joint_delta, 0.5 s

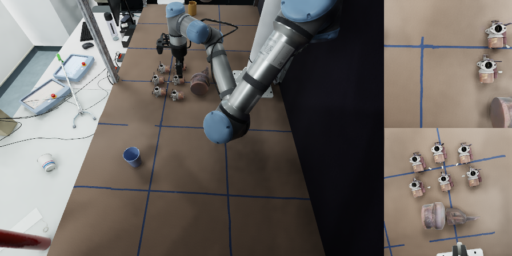R joints 53 -13 105 -151 128 56, 448 -47 528, -8 5 -100, -17 -99 -3, 7. L joints -55 -124 -122 -54 -126 -46, 464 281 331, -1 0 -100, 0 -100 0, 78. Camera 364 1093 1017, 3 -56 -83, -100 -4 -1

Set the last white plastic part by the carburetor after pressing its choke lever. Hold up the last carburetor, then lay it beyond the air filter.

R500500500500500500493 L468523466526488529501
